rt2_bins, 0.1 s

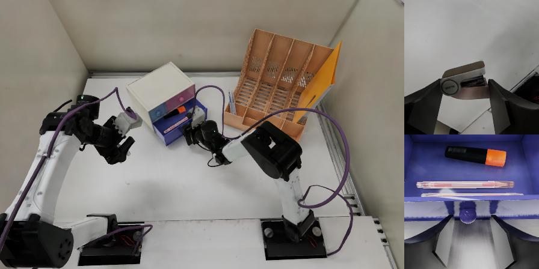R 416 47 30, 75 58 -31, 61 -79 0, 50. L 237 270 188, 29 -34 -90, -79 -62 -3, 62. Camera -109 11 856, 52 -2 -86, -2 -100 1

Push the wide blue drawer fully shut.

0 138 136 129 129 127 128 116 129 130 129 128 128 130 197
